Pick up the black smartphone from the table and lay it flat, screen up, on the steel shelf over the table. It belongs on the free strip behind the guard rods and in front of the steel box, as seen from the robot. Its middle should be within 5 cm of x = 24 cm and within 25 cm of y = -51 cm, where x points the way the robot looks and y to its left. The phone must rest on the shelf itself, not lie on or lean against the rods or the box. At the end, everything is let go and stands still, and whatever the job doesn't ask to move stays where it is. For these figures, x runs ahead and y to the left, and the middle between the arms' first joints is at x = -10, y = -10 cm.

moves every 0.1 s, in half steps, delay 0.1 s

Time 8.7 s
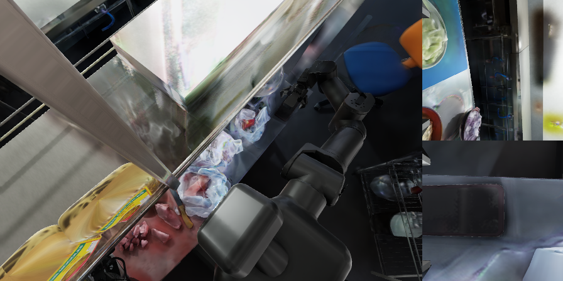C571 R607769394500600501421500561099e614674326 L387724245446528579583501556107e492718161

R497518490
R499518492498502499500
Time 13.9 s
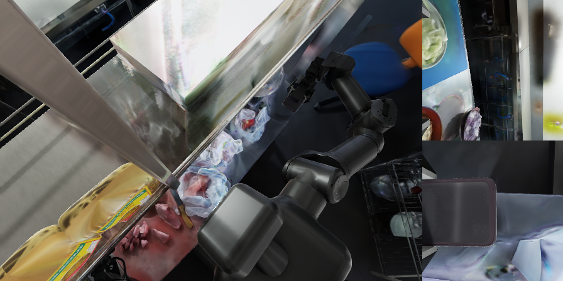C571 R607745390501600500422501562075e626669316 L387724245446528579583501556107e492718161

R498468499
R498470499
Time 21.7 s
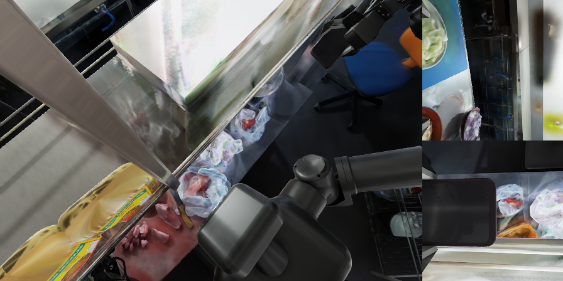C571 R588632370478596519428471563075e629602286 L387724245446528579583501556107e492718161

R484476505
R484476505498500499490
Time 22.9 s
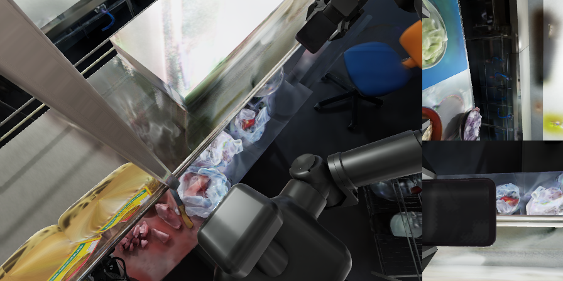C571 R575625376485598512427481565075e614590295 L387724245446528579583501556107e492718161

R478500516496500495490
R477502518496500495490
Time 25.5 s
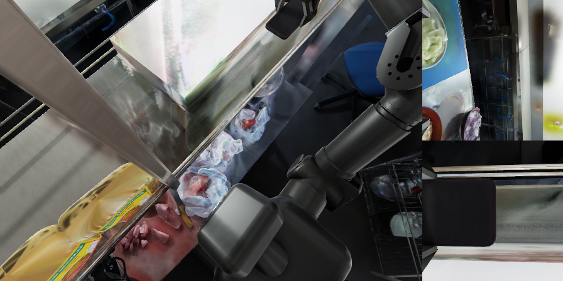C571 R559628388500600500425500566075e593588315 L387724245446528579583501556107e492718161

hold
hold
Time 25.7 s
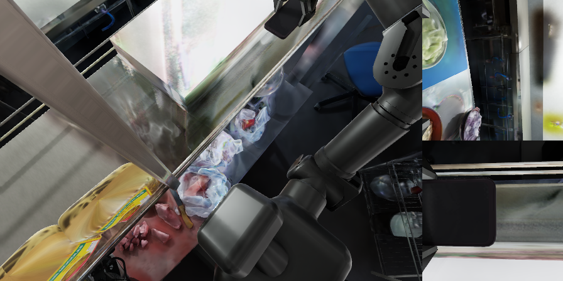C571 R558628389500600500425500566075e592588315 L387724245446528579583501556107e492718161

hold
R502510501
R503522500
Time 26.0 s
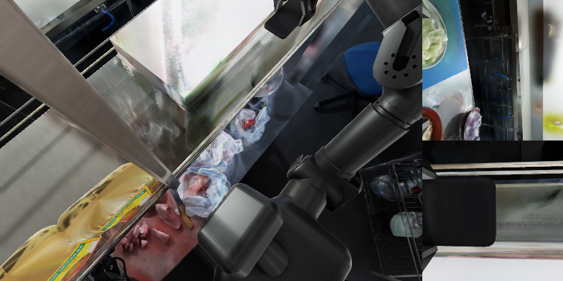C571 R558628389500600500425500566075e592588315 L387724245446528579583501556107e492718161

R505530496
R504528498
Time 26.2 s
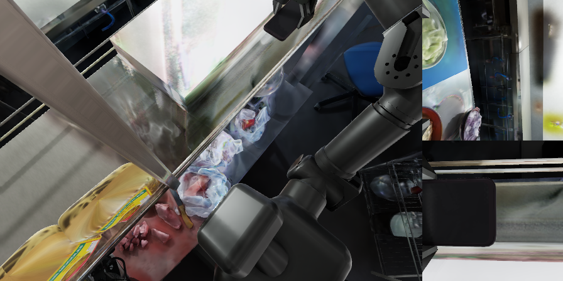C571 R558631389500600500425500566075e593588315 L387724245446528579583501556107e492718161

R504528498
R501530498
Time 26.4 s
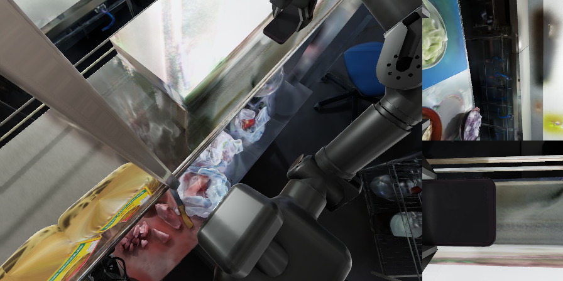C571 R558634389500600500425500566075e594588314 L387724245446528579583501556107e492718161

R501530498
R504530498e522512504
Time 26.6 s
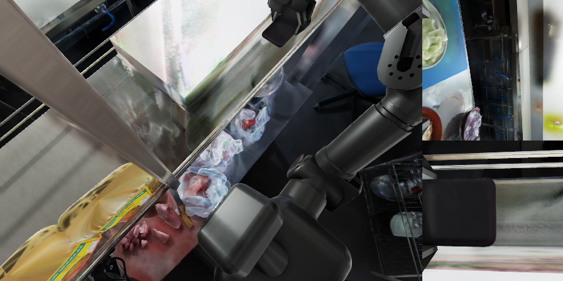C571 R558637388500600500425500566075e595589314 L387724245446528579583501556107e492718161

R504530498e526516505
R497522498
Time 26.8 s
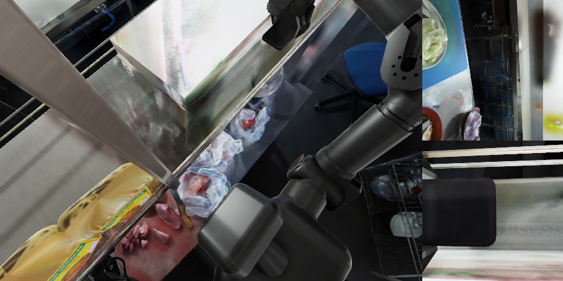C571 R559641388500600500426500567075e596590315 L387724245446528579583501556107e492718161

R498518499
R500522500
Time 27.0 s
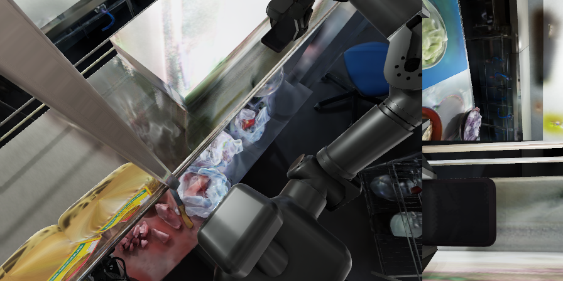C571 R559642388500600500425500567075e597590315 L387724245446528579583501556107e492718161

R501524498
R501522498e521516505
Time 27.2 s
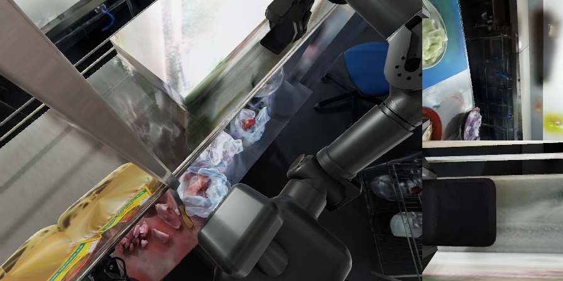C571 R558645388500600500425500567075e598591315 L387724245446528579583501556107e492718161

R503520500e522518507
R496516499
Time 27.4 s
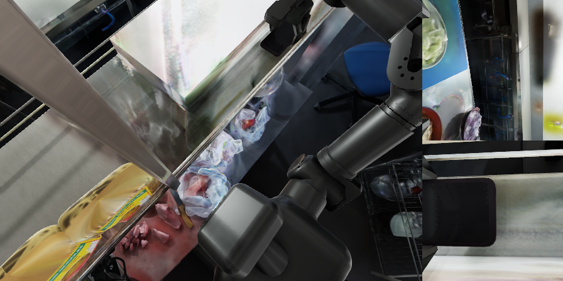C571 R559647388500600500426500567075e600592316 L387724245446528579583501556107e492718161

R497514500
R498514499
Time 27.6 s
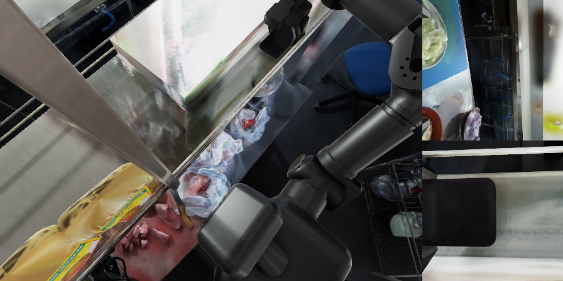C571 R558648388500600500425500567075e601593316 L387724245446528579583501556107e492718161

R501510498
R503508500e516516505
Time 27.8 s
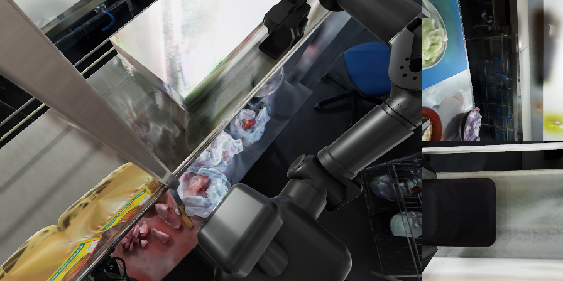C571 R558649388500600500425500567075e601593316 L387724245446528579583501556107e492718161

R502510501e520518507
R496510499
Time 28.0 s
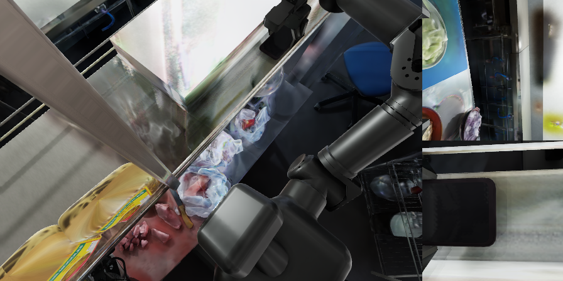C571 R559650388500600500426500567075e602595317 L387724245446528579583501556107e492718161

R498508499
R498510499
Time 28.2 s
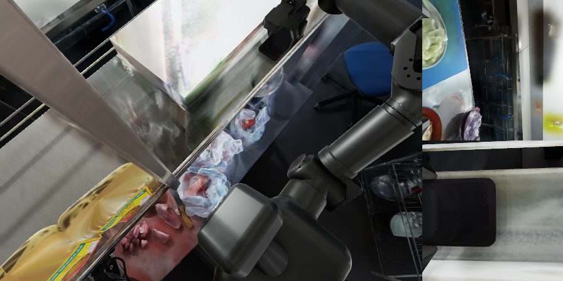C571 R559651388500600500425500567075e603595317 L387724245446528579583501556107e492718161

R500510500
R501510498
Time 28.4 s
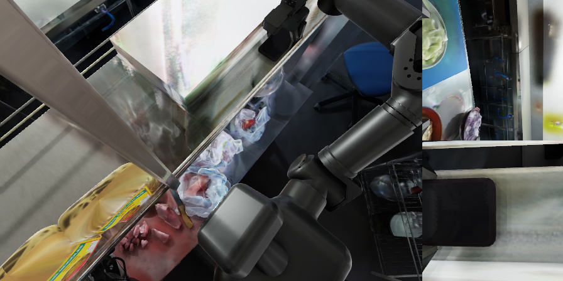C571 R558652388500600500425500567075e603595317 L387724245446528579583501556107e492718161

R501512498e514514505
R502512501e515516506
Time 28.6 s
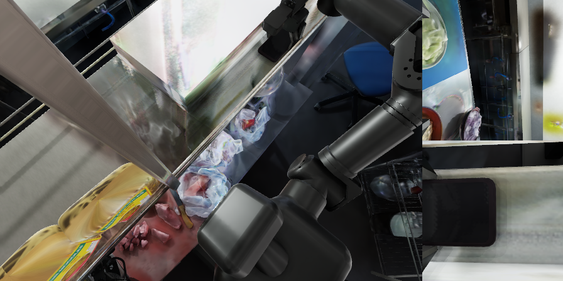C571 R559653388501600500426500567075e604596318 L387724245446528579583501556107e492718161

R496508499
R498508499
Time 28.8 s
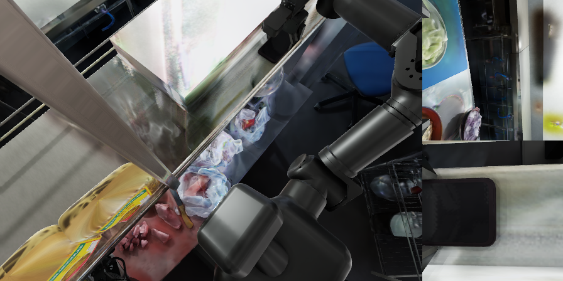C571 R559654388500600500426500567075e605597318 L387724245446528579583501556107e492718161

R500508500
R500504500
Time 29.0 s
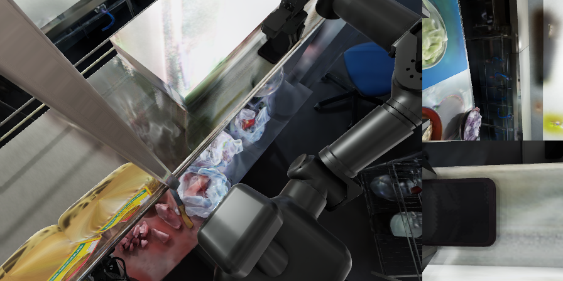C571 R559655388500600500425500567075e605598318 L387724245446528579583501556107e492718161

hold
hold
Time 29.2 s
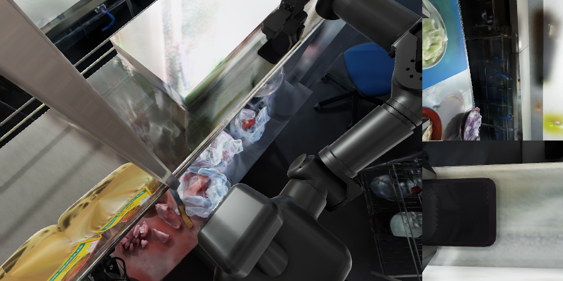C571 R559655388500600500425500567075e605598318 L387724245446528579583501556107e492718161

hold
R500502500500502500514
R500502500500502500506
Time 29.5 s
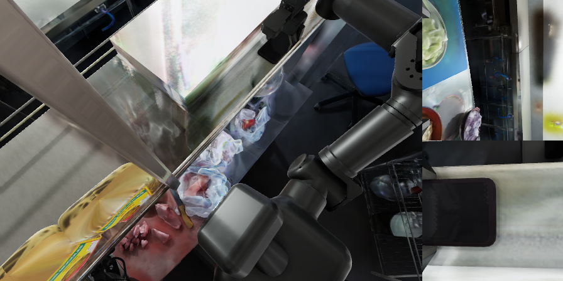C571 R558655388500600500426500567076e605598318 L387724245446528579583501556107e492718161

hold
hold
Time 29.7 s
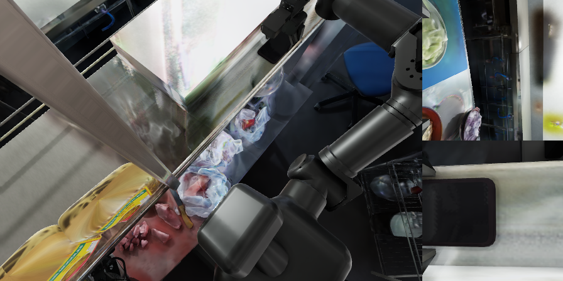C571 R558655388500600500426500567082e605598318 L387724245446528579583501556107e492718161

hold
hold
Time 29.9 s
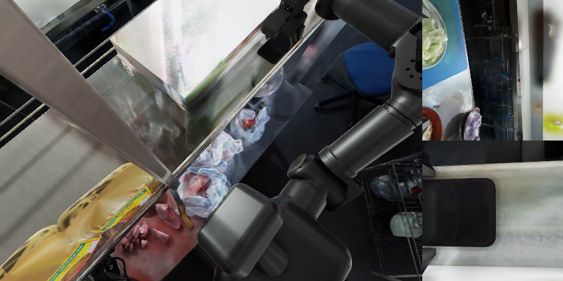C571 R559655388500600500426500567081e605598318 L387724245446528579583501556107e492718161

R500488500
R500476500
R500476503
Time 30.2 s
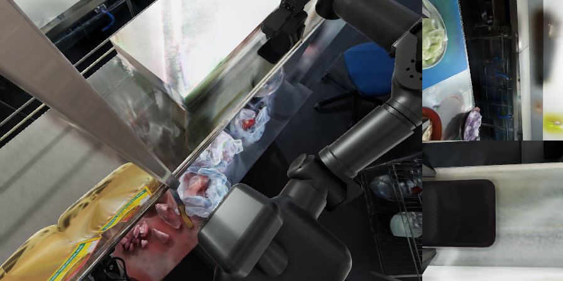C571 R559653388500600500426500567081e605597318 L387724245446528579583501556107e492718161

R500476503
R500474500
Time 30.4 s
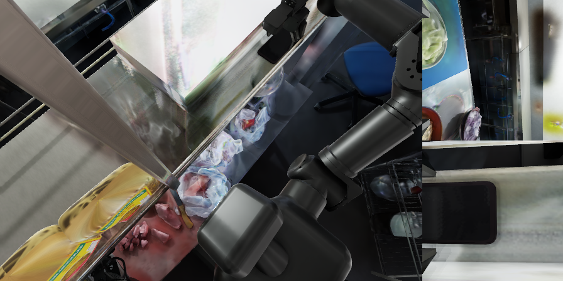C571 R559651388500600500426500567081e605597318 L387724245446528579583501556107e492718161

R499470502
R499470502
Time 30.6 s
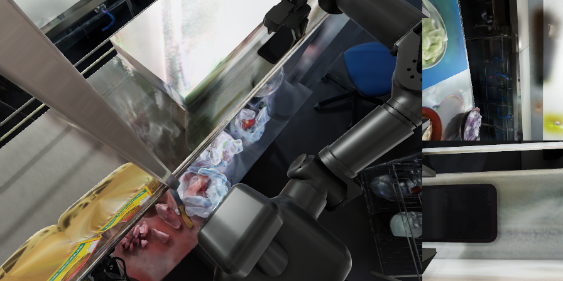C571 R559648388500600500426500567081e604596318 L387724245446528579583501556107e492718161

R499470502
R499474502
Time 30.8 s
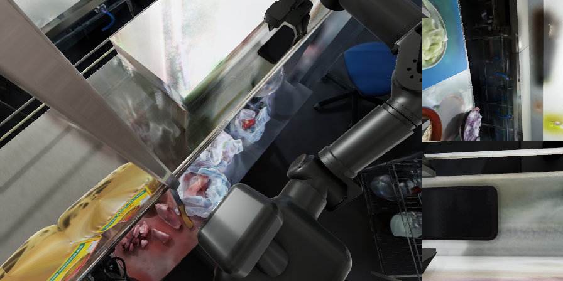C571 R559645388500600500426500567081e604596317 L387724245446528579583501556107e492718161

R499474502
R500472500e480482493
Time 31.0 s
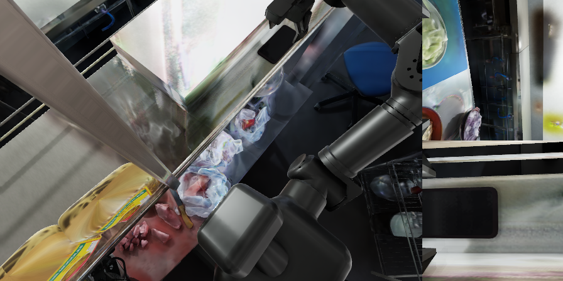C571 R559642388500600500426500567081e603595317 L387724245446528579583501556107e492718161

R499470502e477478491
R505470504
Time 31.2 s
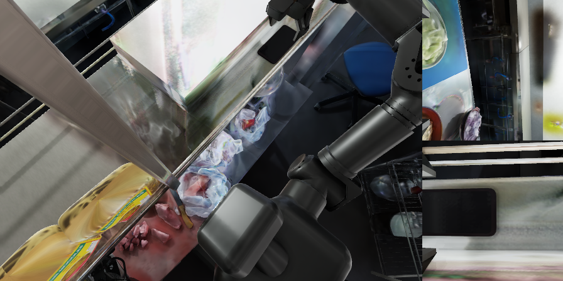C571 R558639388499600500426499567081e601593317 L387724245446528579583501556107e492718161

R503472502
R500470503
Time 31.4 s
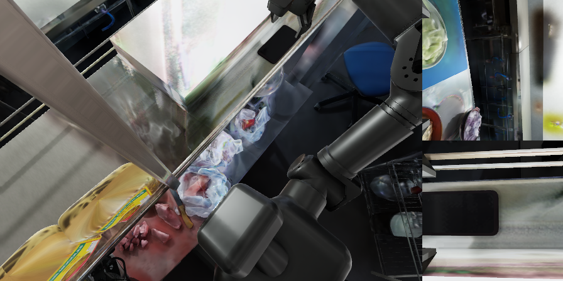C571 R559637388500600500426500567081e600593316 L387724245446528579583501556107e492718161

R499474502
R499474502500500500526e478482493
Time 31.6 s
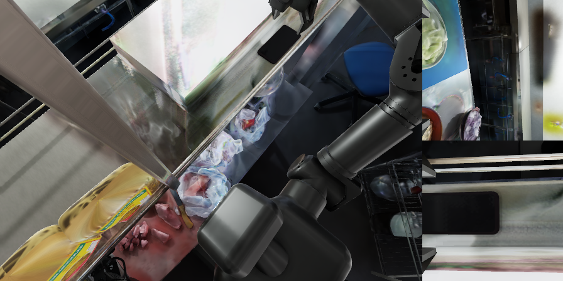C571 R559634388500600500426500567081e598592316 L387724245446528579583501556107e492718161

R499472502500498500526e473480493
R505472504502500497518
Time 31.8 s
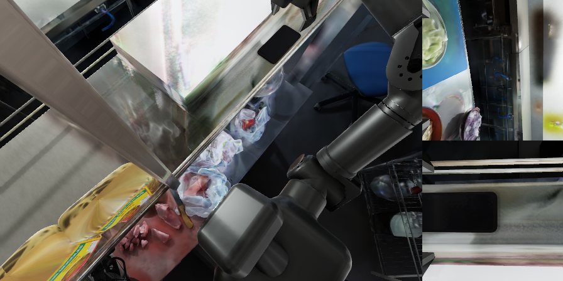C571 R558630388499600500425500567103e596590316 L387724245446528579583501556107e492718161

R503474502501502498505
R499480502
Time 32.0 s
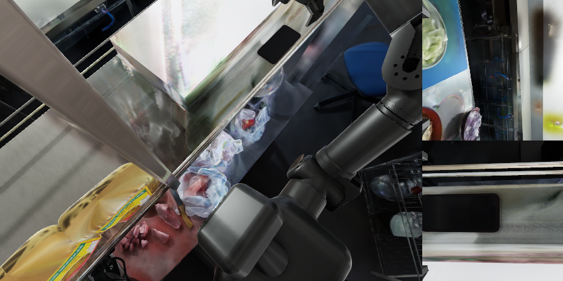C571 R559628388500600500426500567107e595589316 L387724245446528579583501556107e492718161

R499490502
Re490494497
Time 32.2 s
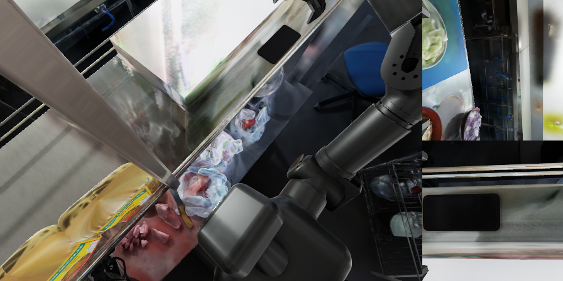C571 R559627388500600500426500567107e594589315 L387724245446528579583501556107e492718161

Re491494498
R503500502
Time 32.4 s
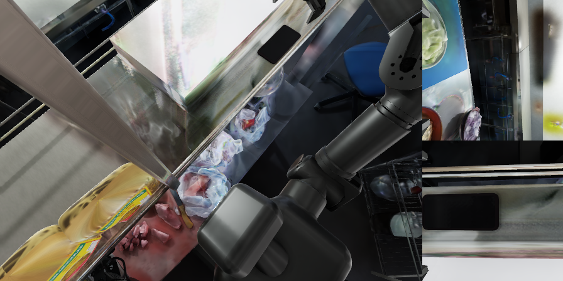C571 R558626388500600500426500567107e594589315 L387724245446528579583501556107e492718161

hold
hold
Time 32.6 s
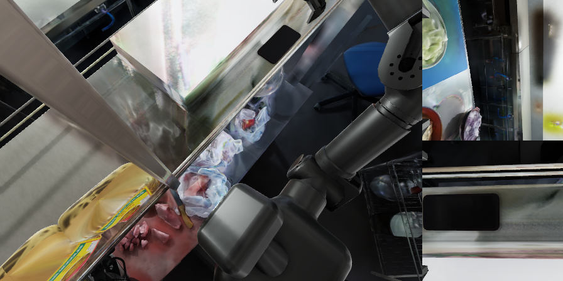C571 R559626388500600500426500567107e594589315 L387724245446528579583501556107e492718161

hold
hold
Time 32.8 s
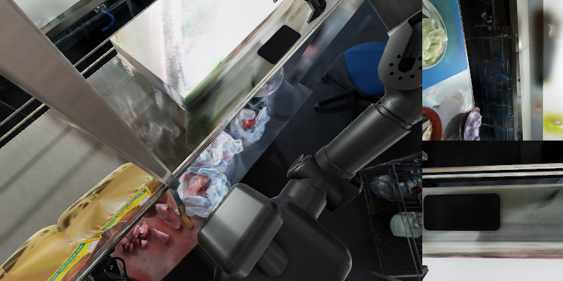C571 R559626388500600500426500567107e594589315 L387724245446528579583501556107e492718161

hold
hold
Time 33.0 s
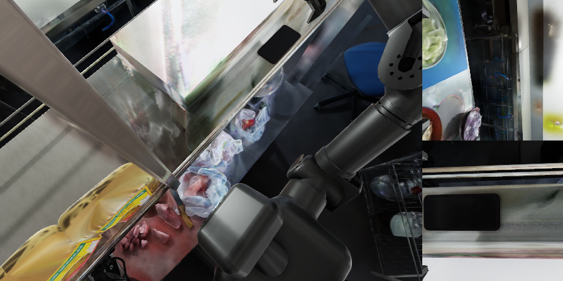C571 R559626388500600500426500567107e594589315 L387724245446528579583501556107e492718161

hold
hold
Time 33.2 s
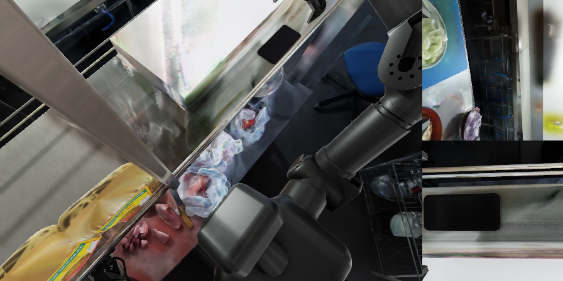C571 R559626388500600500426500567107e594589315 L387724245446528579583501556107e492718161

hold
hold
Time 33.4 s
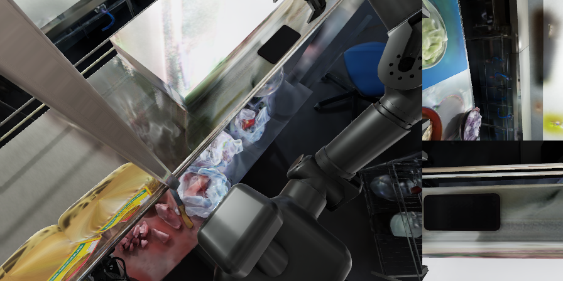C571 R559626388500600500426500567107e594589315 L387724245446528579583501556107e492718161

hold
hold
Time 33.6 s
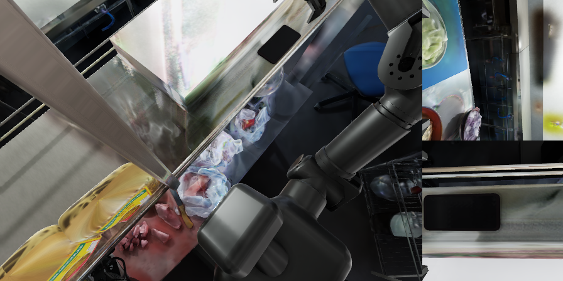C571 R559626388500600500426500567107e594589315 L387724245446528579583501556107e492718161

done
